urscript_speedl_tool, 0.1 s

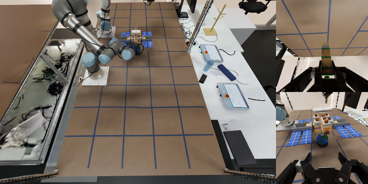R -51 808 915, 12 59 80, 99 1 -16, 86. L 147 710 1763, 2 71 71, -100 0 2, 32. Camera 991, -1 87 49, 100 1 0

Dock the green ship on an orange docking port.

speedl(in_tool([0.000, 0.000, 0.000, 0.00, 0.00, 0.00]), a=5) # right
rq_move(6) # right
speedl(in_tool([0.004, 0.001, 0.005, 0.00, 0.00, 0.00]), a=5) # left
rq_move(255) # left
